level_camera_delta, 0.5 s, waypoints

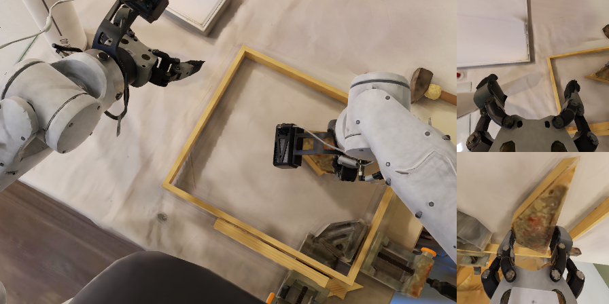R 197 822 198, 2 100 4, 9 -4 99, 78. L -95 689 350, 48 59 65, 80 1 -60, 120. Camera 859, 0 97 24, 100 0 0

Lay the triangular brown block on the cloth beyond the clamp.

R500503501500500500515
